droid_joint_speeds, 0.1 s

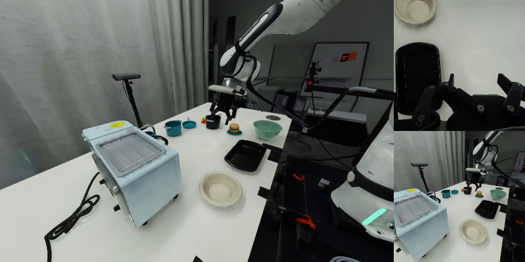R joints -28 13 8 -122 28 131 61, 553 -114 157, 12 38 -92, 98 -19 5, 88. Camera 294 504 451, 49 -74 -46, -85 -53 -3

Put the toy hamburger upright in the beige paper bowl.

[-0.01, 0.07, -0.11, 0.09, -0.24, 0.03, 0.04, 0.00]
